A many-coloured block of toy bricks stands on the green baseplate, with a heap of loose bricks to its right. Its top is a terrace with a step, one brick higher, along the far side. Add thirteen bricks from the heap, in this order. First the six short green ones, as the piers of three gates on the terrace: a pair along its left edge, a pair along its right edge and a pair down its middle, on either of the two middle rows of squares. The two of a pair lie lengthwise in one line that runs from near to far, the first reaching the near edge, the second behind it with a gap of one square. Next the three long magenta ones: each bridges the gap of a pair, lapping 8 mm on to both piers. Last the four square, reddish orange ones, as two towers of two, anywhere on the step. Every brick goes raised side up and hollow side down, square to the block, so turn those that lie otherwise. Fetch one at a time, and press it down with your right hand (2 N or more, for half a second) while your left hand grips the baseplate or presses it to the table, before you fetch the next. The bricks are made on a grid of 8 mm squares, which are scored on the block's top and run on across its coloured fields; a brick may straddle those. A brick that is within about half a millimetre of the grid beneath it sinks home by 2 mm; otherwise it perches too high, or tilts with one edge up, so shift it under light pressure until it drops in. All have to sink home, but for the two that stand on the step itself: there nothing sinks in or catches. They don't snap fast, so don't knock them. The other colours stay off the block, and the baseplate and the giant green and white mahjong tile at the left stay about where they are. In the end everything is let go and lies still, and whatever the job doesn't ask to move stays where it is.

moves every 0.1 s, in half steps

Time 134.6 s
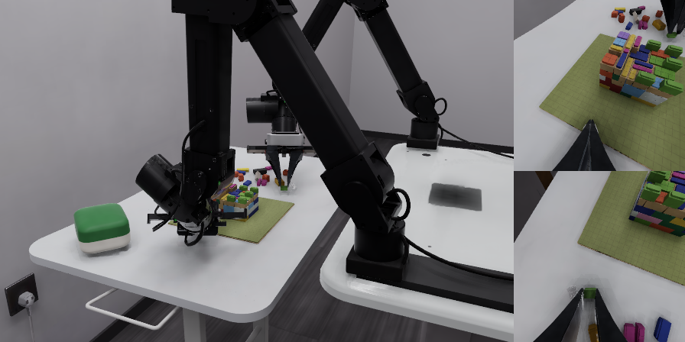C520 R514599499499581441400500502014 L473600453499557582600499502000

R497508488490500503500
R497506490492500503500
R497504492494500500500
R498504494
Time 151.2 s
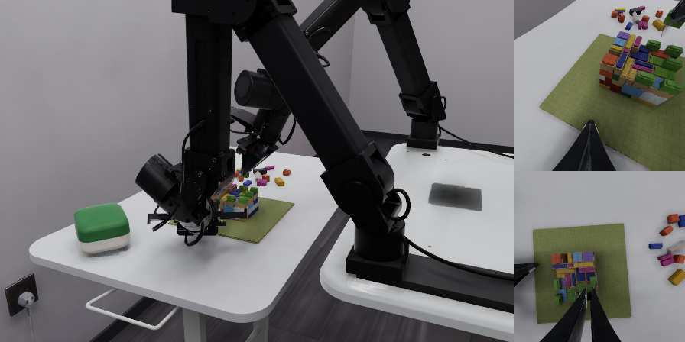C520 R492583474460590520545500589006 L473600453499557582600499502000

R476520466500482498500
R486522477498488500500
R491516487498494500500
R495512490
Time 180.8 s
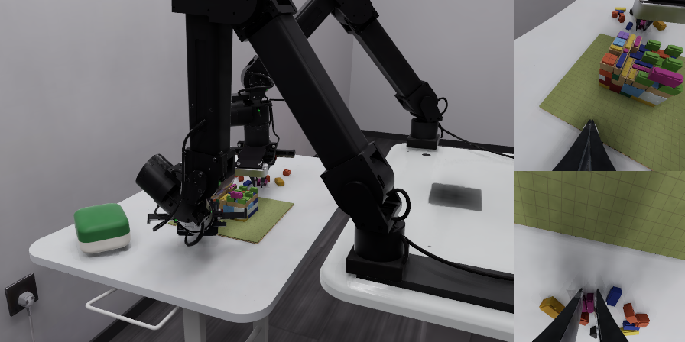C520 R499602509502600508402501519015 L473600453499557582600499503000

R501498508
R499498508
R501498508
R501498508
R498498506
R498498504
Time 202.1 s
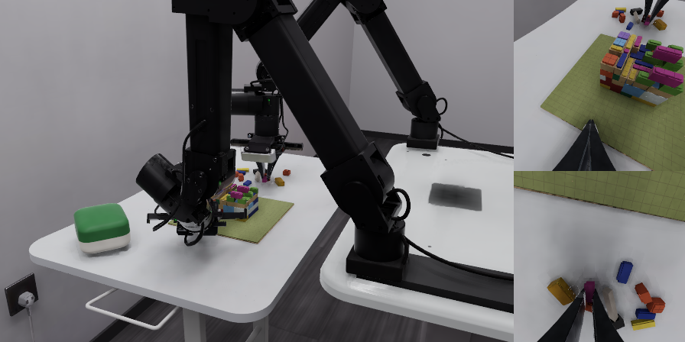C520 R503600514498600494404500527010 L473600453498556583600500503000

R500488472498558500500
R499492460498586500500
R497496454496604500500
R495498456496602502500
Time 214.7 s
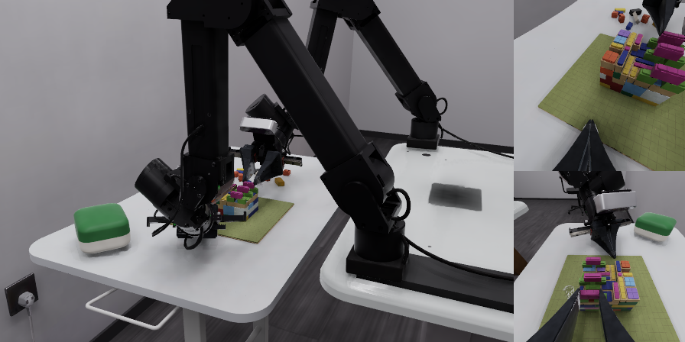C520 R494587474464535413408500538022 L473601453499555583600499502000

R507528508507506489500 L505524486488494495500
R507528508507506489500 L503522488488496495500
R507528508507506489500 L501514492492496499500
R507528508507506489500 L498506496496498500500
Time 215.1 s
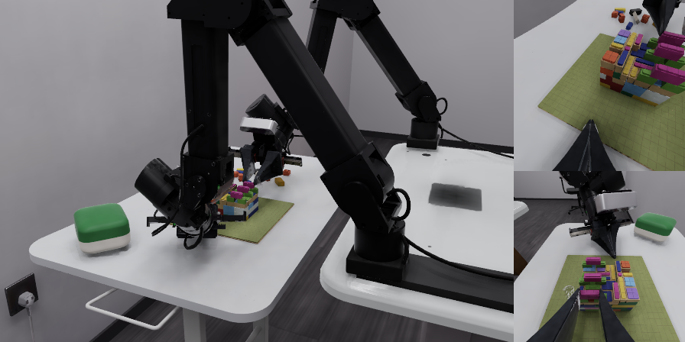C520 R494587474464534413408500538022 L473601453499555583600499502000

R502516506504504494500 L498498498498498502500
R498504502502502500500 L498492498
R498500500 L498492498
R498496500500500502500 L498490500
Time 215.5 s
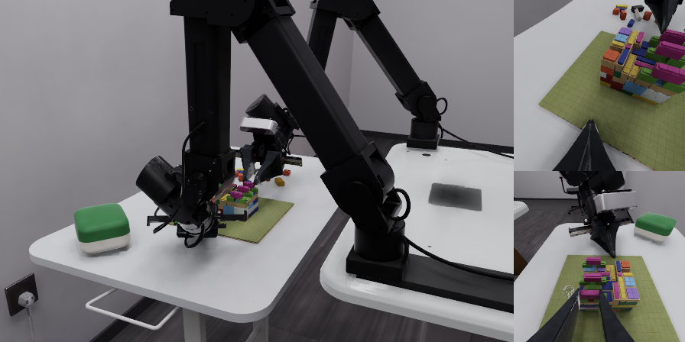C520 R494587474464534413408500538022 L473601452498557582600499503000

L498490502
L498492502
L498492504
L496490504
L498492504
L498492504
L498492504
L498492504
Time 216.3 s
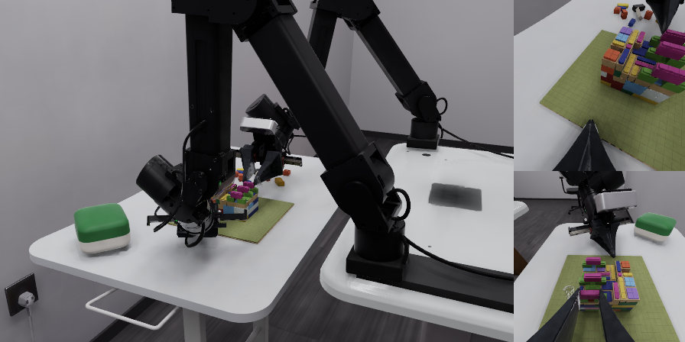C520 R494587474464534413408500538022 L473601452497558581600499504000

L498494504
L500496502
hold
hold
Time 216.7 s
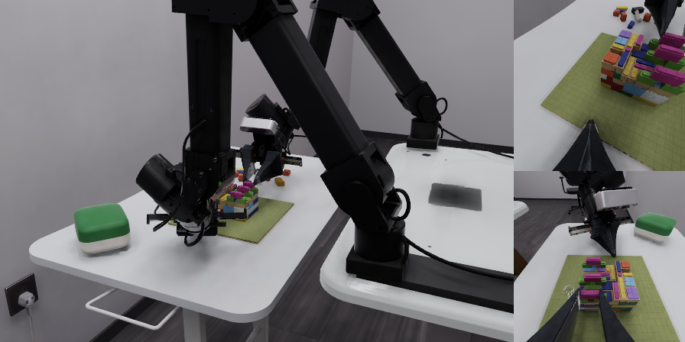C520 R494587474464534413408500538022 L473601453498557582600499503000

hold
hold
R498498500500500500514
R500498500500500500511
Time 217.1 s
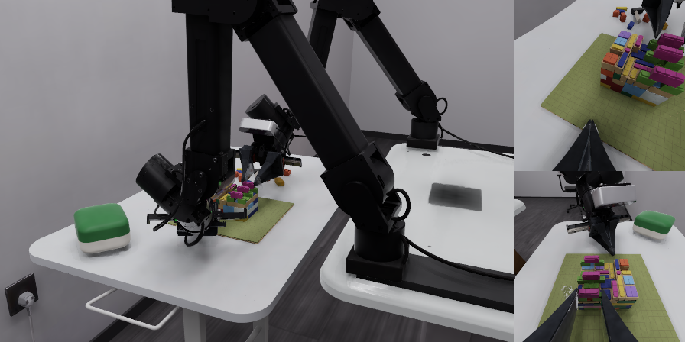C520 R494588475463536414408500540030 L473600453498557582600499503000

R500490498500500502506
R500482496
R500476498
R500474498
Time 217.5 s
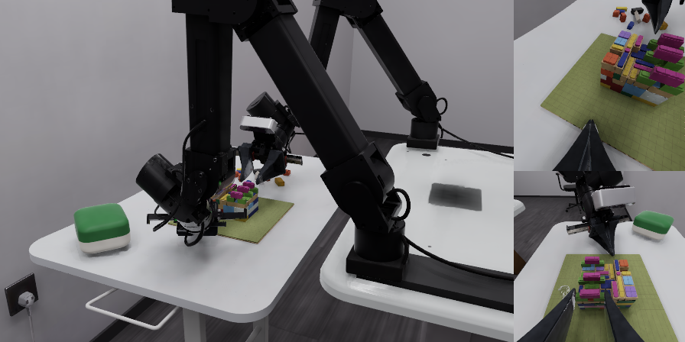C520 R494586475462537415408500540033 L473600453498557582600499503000

R498476504498500502500
R499480510498504502500
R497492536502520500500
R492502561504534498500
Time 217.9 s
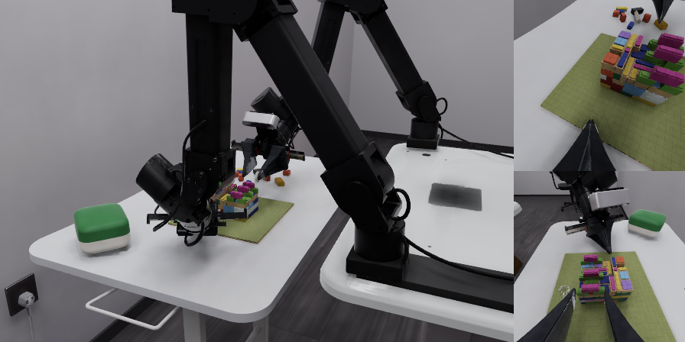C520 R495585479457539419412500547033 L473600453498557582600499503000

R484512589506552498500
R483518605508564495500
R480522616508570495500
R478520620506570496500
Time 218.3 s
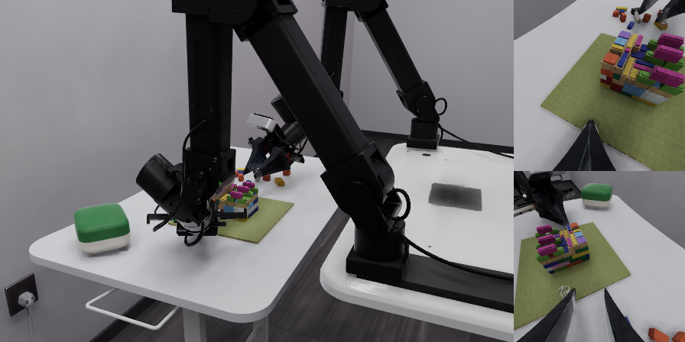C520 R494591499431547445438500578033 L473600453498557582600499503000

R480520612504566496500
R483522603504562494500
R487514577502548494500
R488508557500534498500
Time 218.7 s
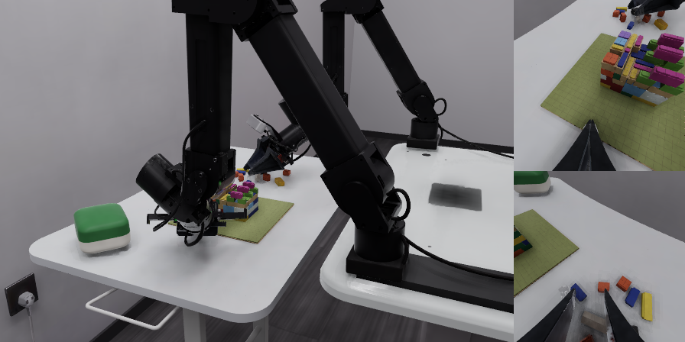C520 R492596517419554475469498595033 L473600453498557582600499503000

R492502529498518500500
R493496511496506502500
R494492502
R494492498
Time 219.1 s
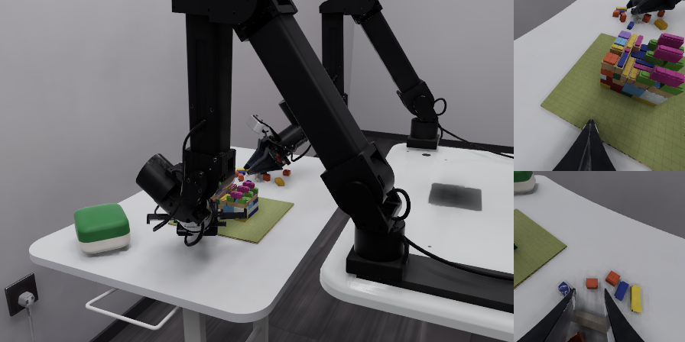C520 R492597520419554479475499597033 L473600453498557582600499503000

R494492496
R496492496
R496494496
R496496498
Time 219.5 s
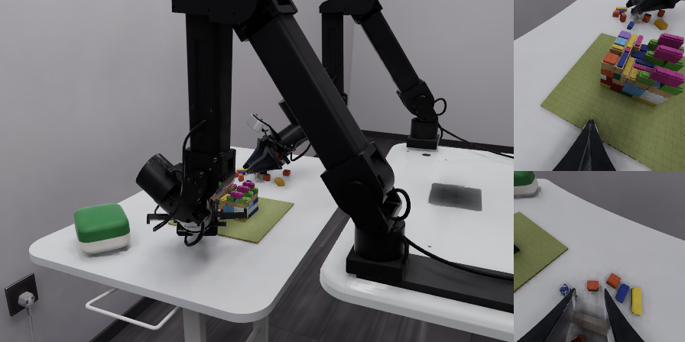C520 R491596519418553478474500597033 L473600453498557582600499503000

hold
hold
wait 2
R500514502500502500492
R498526504500504500492
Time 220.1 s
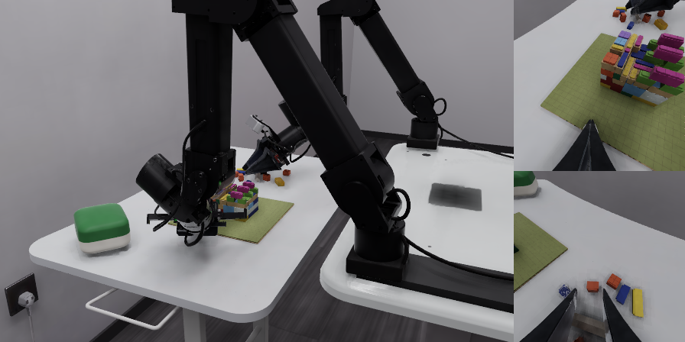C520 R491598519418553478474500597028 L473600453498557582600499503000

R492524503500504500495
R484512501
R484506501
R488506499
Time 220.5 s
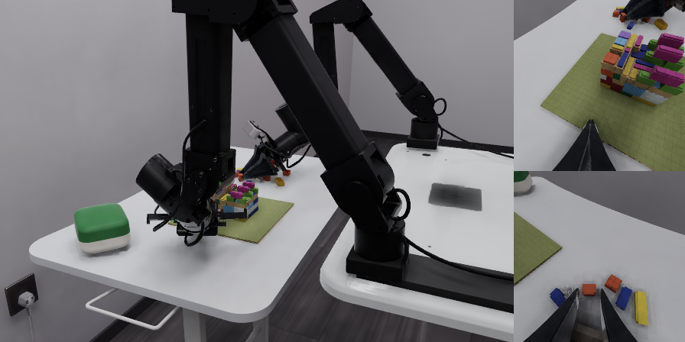C520 R489601519417552479475500597025 L473600453498557582600499503000

R494506500
R496506500
R500504500
hold
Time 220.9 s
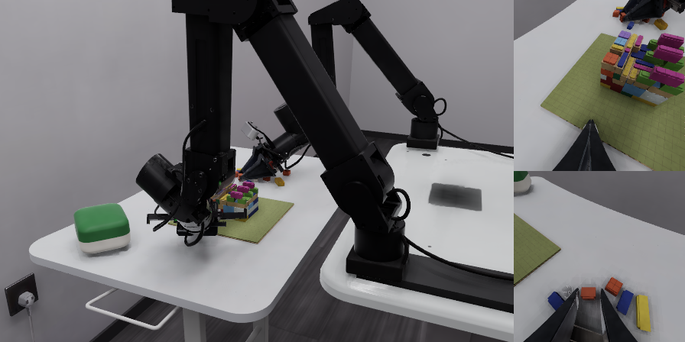C520 R488601519417552479475500597025 L473600453498557582600499503000

hold
hold
R500502502502502500484
R500502502502502500484
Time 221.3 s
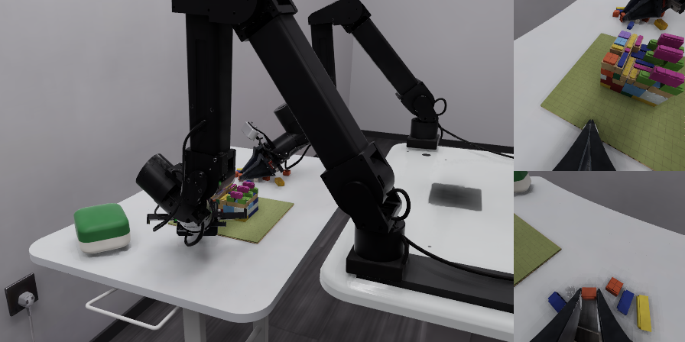C520 R488601519417552479476500597016 L473600453498557582600499503000

R500502502502500500492
hold
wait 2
R502494500500500500505
R502488500
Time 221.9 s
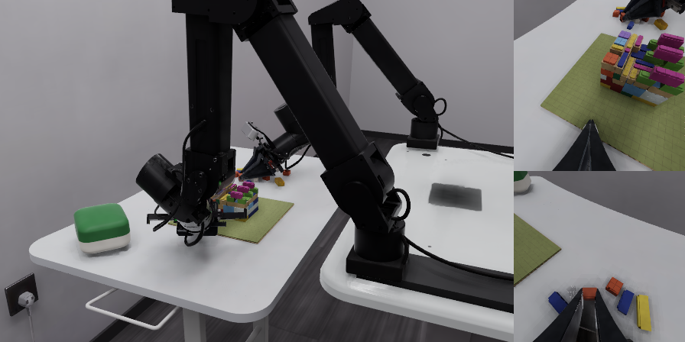C520 R488601519417553480476499597014 L473600453498557582600499503000

R502478500
R498466500
R502458494503500490500
R505454490504500478500
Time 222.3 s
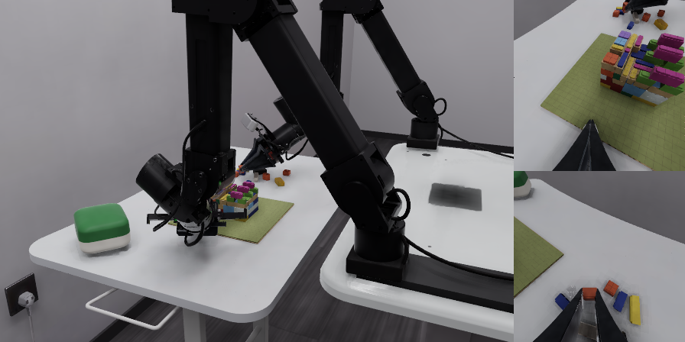C520 R488594519419556481477499597014 L473600453498557582600499503000

R515460481509500457500
R526470476514500439500
R538494471517500425500
R548514471518500419500
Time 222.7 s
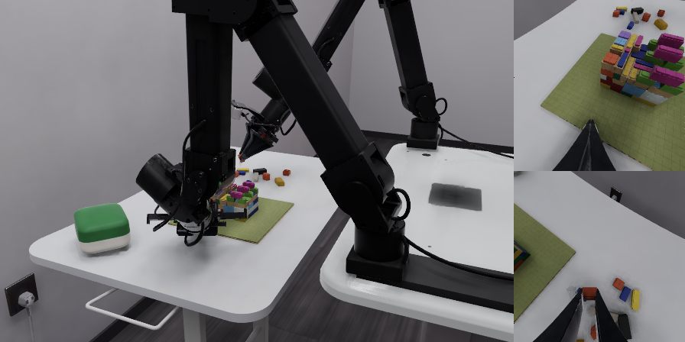C520 R489588514444581487475498597014 L473600453498557582600499503000

R554528472518502415500
R552532472518502415500
R554532472518502415500
R554528472518502417500
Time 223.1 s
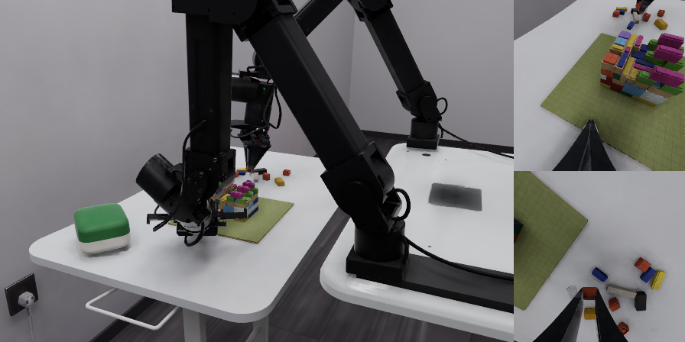C520 R495593508491600498474500597014 L473600453498557582600499503000

R554522474520502418500
R554518476520504420500
R549514483517502435500
R545510489512502447500
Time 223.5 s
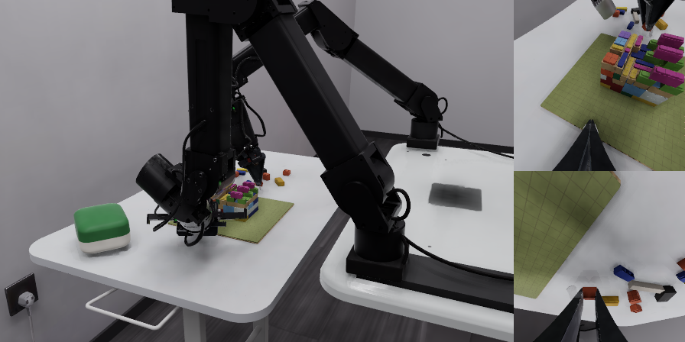C520 R500599503533594508475500597014 L473600453498557582600499503000

R530504496508502467500
R522504500505502482500
R514504499501502492500
R510506499
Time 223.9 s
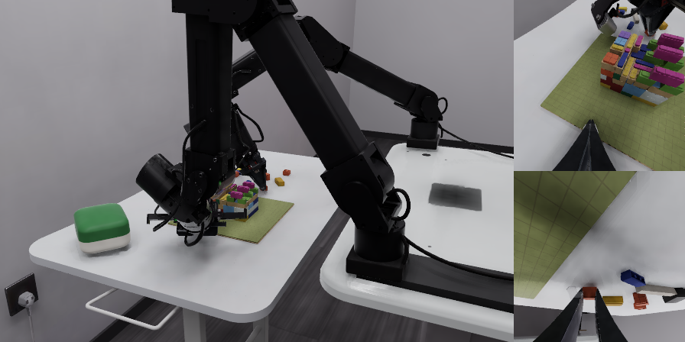C520 R502601502542590510475500597014 L473600453498557582600499503000

R508504499
R508502499
R506502498
R506500498
R508500499
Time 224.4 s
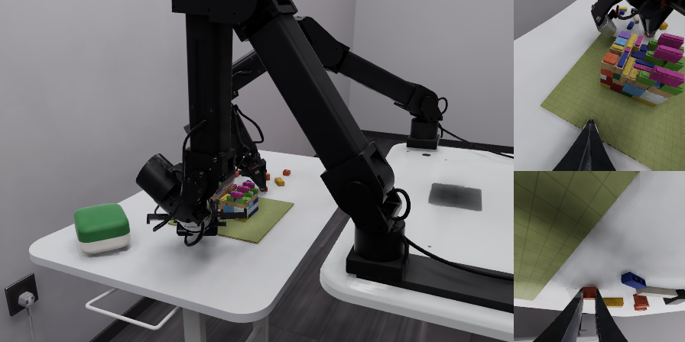C520 R502602502542590510476500597014 L473600453498557582600499503000

R508500499
R506500500
R506500498
R506500500
R506500500
R504500500
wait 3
R502500500502500498514
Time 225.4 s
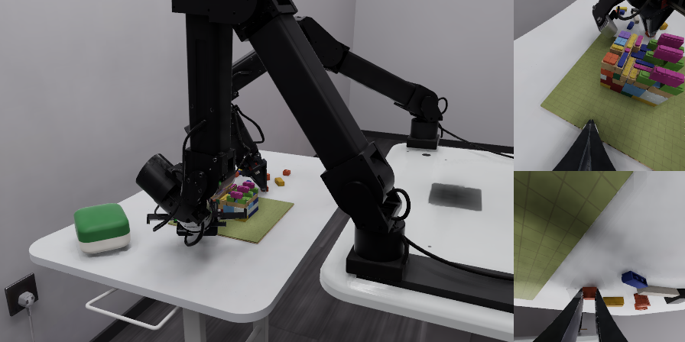C520 R503602503543590511476500597016 L473600453498557582600499503000

R502500500502500498511
R500498498500500500506
R498498498
R498498498
hold
R496494498
R496490498
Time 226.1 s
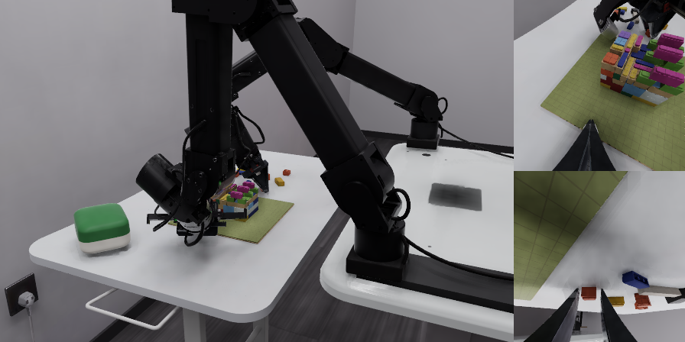C520 R504602503544589511476500597025 L473600453498557582600499503000

R496482498
R496476500
R498474502497500514500
R500474504494500526500
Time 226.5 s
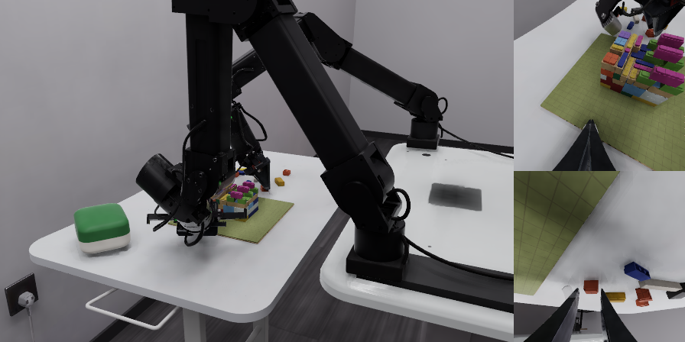C520 R505600502540591510476500597025 L473600453498557582600499503000

R492478501489500549500
R486486501487500565500
R480490499483498575500
R474492498482498581500
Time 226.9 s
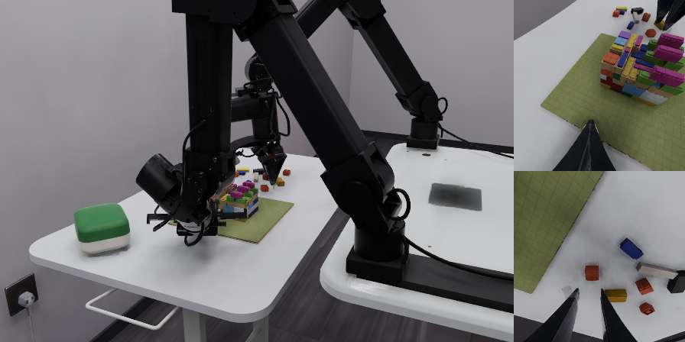C520 R507598503505600501476500597025 L473600453498557582600499503000

R474492498482498579500
R472488498483500575500
R470486498486500559500
R472484500489500545500
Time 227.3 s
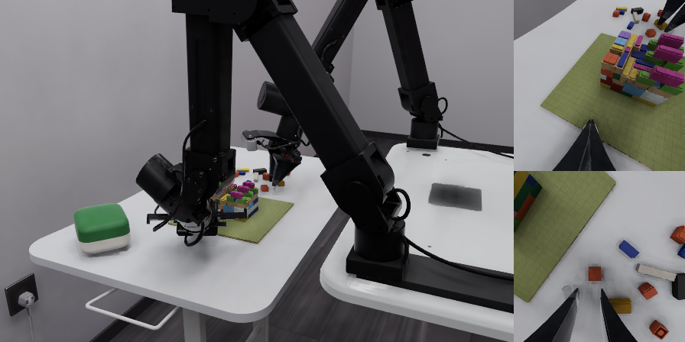C520 R507598502467594492476500597025 L473600453498557582600499503000

R476484502494500526500
R480486501499500514500
R484488501501500508500
R488492503
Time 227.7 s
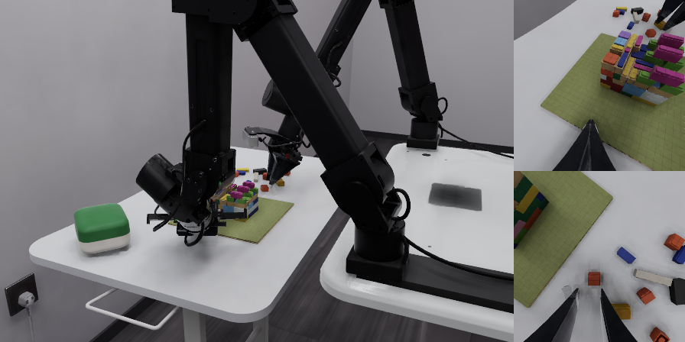C520 R506597502461591490476500597025 L473600453498557582600499503000

R488492505
R488492505
R492494503
R494496500
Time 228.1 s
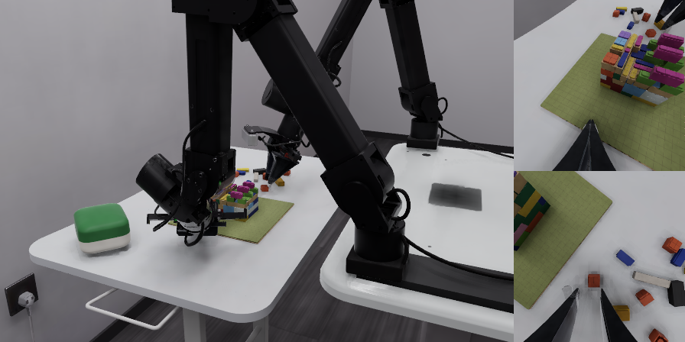C520 R505597502460591490475500597025 L473600453498557582600499503000

R496496500
hold
hold
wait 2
R498512504
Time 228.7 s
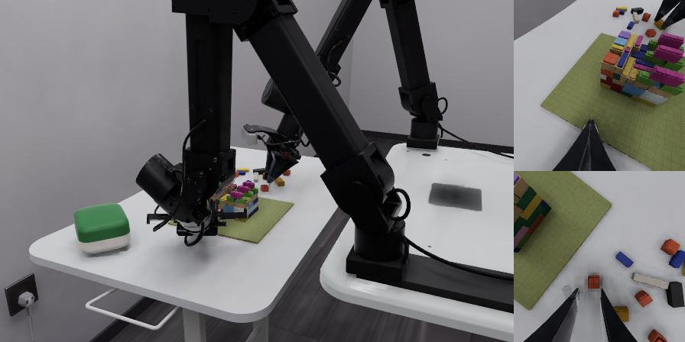C520 R504596502459591489475500597025 L473600453498557582600499503000

R494522506
R492524503
R494520498
R494514496
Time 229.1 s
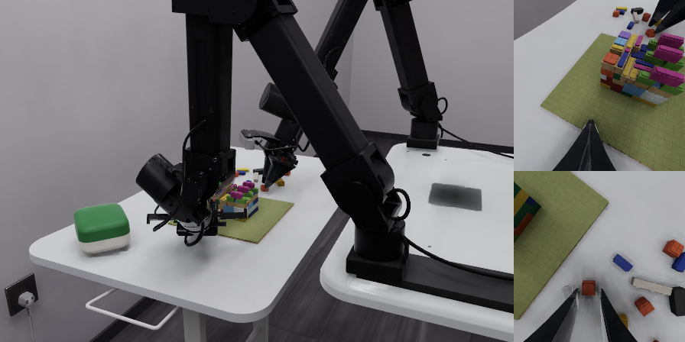C520 R503600503459591490476500597025 L473600453498557582600499503000

R496514498
R498510498
R500508498
R500506498
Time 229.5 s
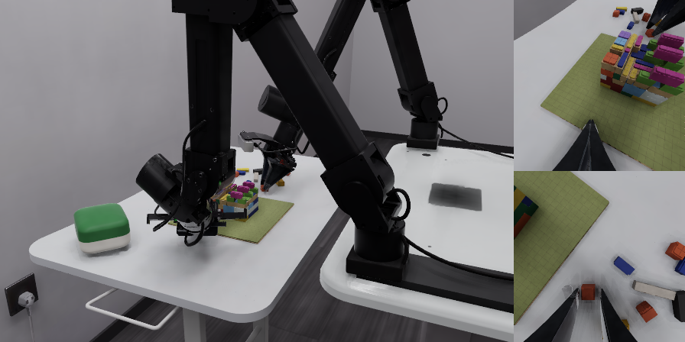C520 R502601503458590490476500597025 L473600453498557582600499503000

R500506498
R502504498
R502504500
R502504500
hold
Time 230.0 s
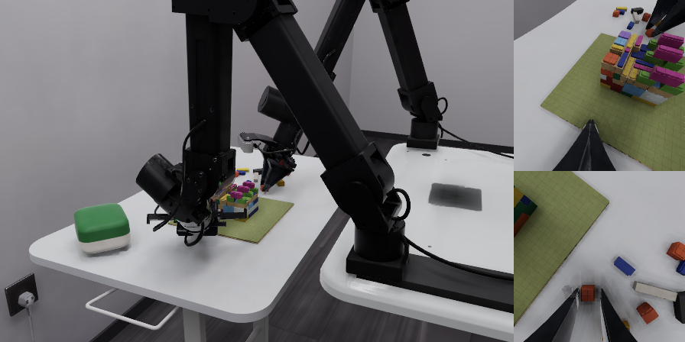C520 R502601503459591490476500597025 L473600453498557582600499503000

hold
hold
hold
R502500500500500500484
R500500500500500500485
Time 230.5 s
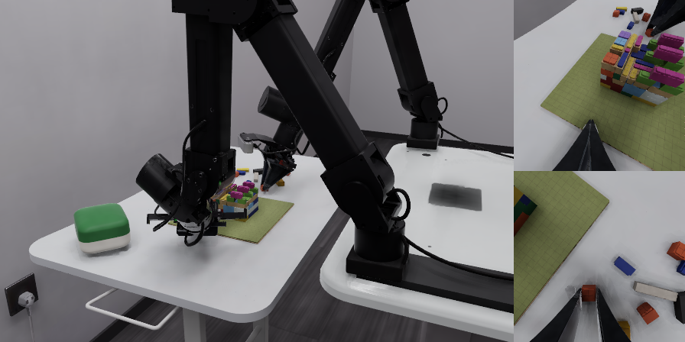C520 R502601503459591490476500597016 L473600453498557582600499503000

R500500500500500500492
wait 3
R500496500500500500506
R500492500
R500484498500496500500
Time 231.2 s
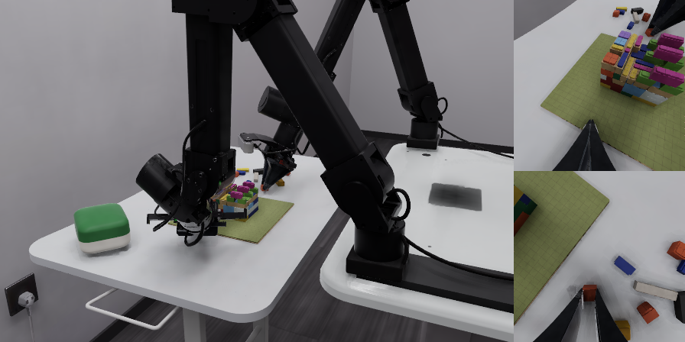C520 R503601503459591490476500597014 L473600453498557582600499503000

R496478494500494500500
R480464477500476502500
R471454462500460500500
R457440437500436500500
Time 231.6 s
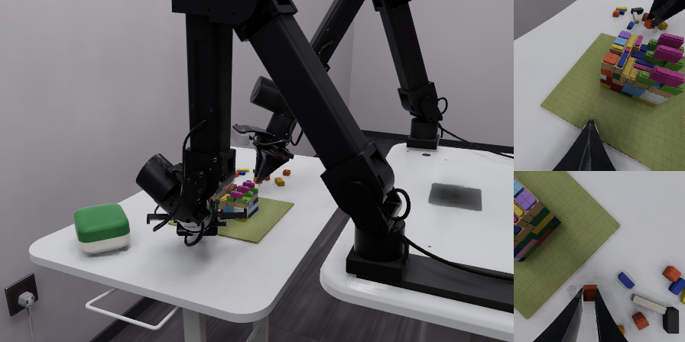C520 R497594498460590483459499591014 L473600453498557582600499503000

R452434423502420500500
R452444415502412498500
R458456417504408496500
R469478428504420496500
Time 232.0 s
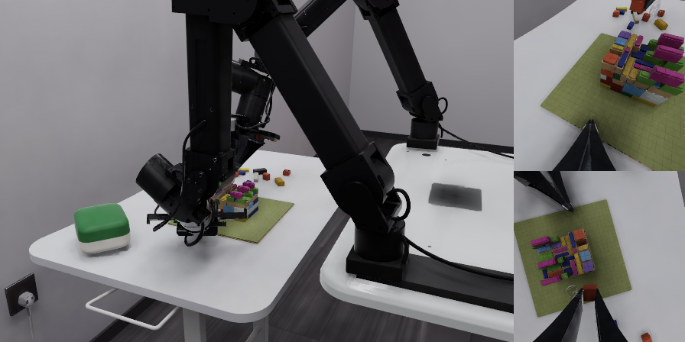C520 R484583483473590466419497559014 L473600453498557582600499503000

R478494441504434496500
R493510462502458496500
R503516480500476496500
R505512490498488496500
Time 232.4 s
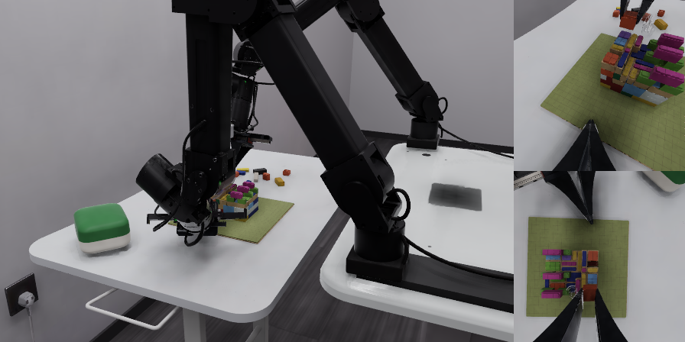C520 R482585477483591462407498537014 L473600453498557582600499503000

R503510492498494498500
R504506494
R502504494
R504502496
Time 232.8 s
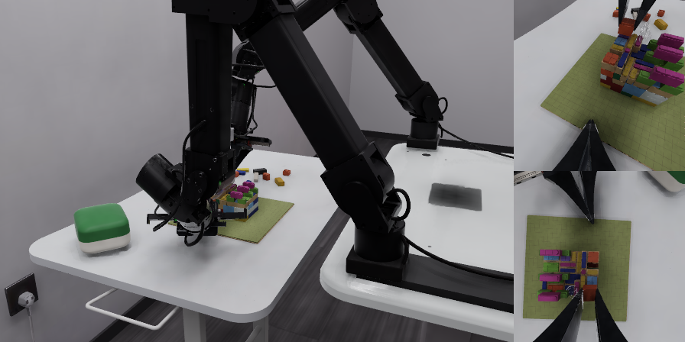C520 R481586477484591462407498536014 L473600453498557582600499503000

R504500496
R504500496
R504498496
R504498496
R504500496
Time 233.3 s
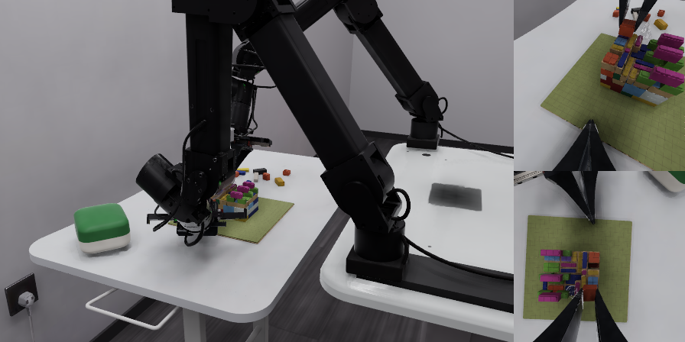C520 R482586477484591461407499536014 L473600453498557582600499503000

R504500498
R502500498
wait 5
R500502500 L500506502
R500506500 L500514502
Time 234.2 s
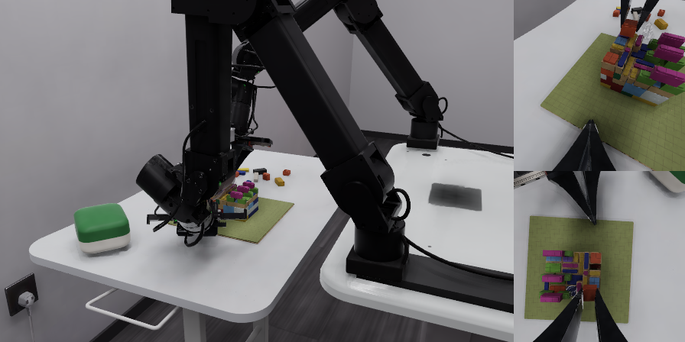C520 R482587477484591461406499535014 L473601453498557582600499503000

R498508500 L502518498498500498500
R498510500 L502518494496500498500
R498508500 L505522488492496495500
R498506500 L507528483487494493500
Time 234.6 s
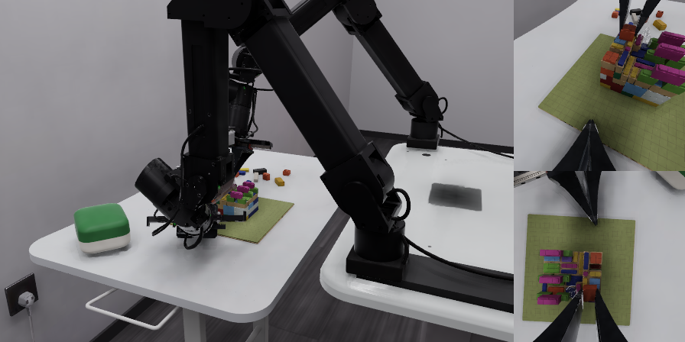C520 R482588477485591461406500535014 L473601453499555583600499502000

R502510502502500500500 L507528483488494495500
R504514506502500498500 L507526485488496495500
R511520509506500494500 L507526485487496493500
R517528513507502491500 L507526485487494493500
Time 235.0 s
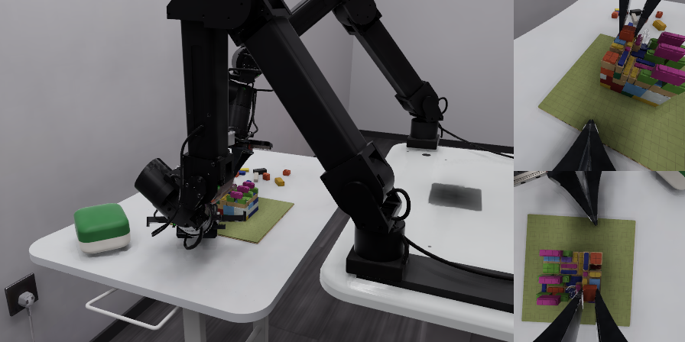C520 R482588477485591460406500535014 L473601453499555584600499502000

R517526513507502491500 L507526485488494495500
R515526513508502493500 L507526485488494495500
R515526513508502493500 L507524485488496495500
R515526513507502491500 L505524486488496495500
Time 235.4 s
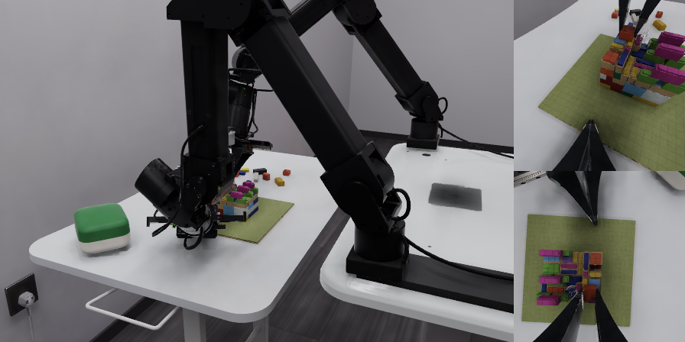C520 R482588477485590460406500535014 L473601453499555584600499502000

R515526513507502491500 L503514492492496497500
R515524513507502491500 L500506496496498500500
R509516507506500496500 L498498498
R502506504502500500500 L500492498498498500500
